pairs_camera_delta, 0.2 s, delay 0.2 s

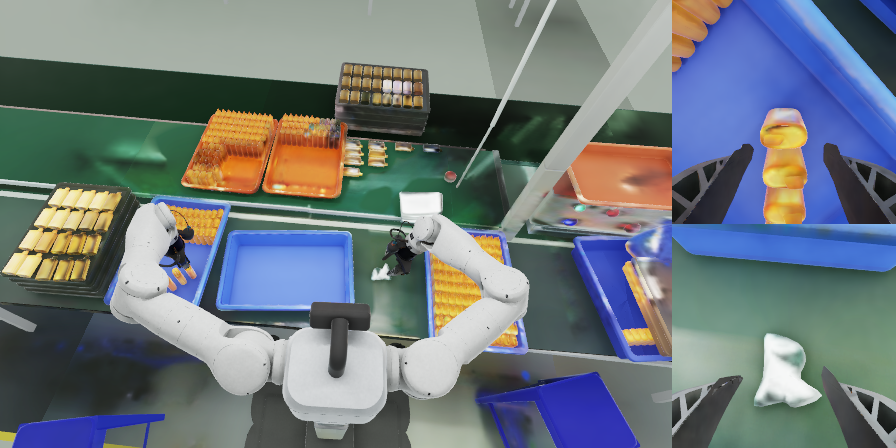R 184 154 1339, -47 53 71, -11 -83 55, 64. L -540 131 1294, -2 56 83, 62 66 -42, 57. Camera 1273, 2 -55 -83

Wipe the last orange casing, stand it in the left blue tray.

R: position x=+8 y=-23 z=-32 rotation rx=+0.4 ry=+0.0 rz=+0.2 grip=+1 | L: position x=+1 y=-25 z=-34 rotation rx=+0.5 ry=-0.1 rz=-0.1 grip=+1
